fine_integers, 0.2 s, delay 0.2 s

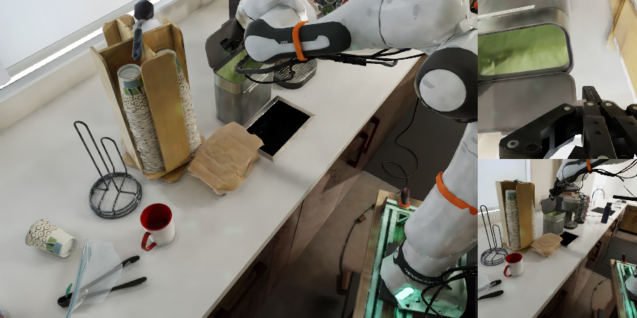R 644 -325 361, 43 -25 -87, 47 88 -2, 0. Camera 278 530 1026, 23 -57 -79, -93 -38 0
64388,-32525,36090,6284,25584,-1998,49

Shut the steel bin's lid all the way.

65099,-38728,39257,6302,24800,-2006,15
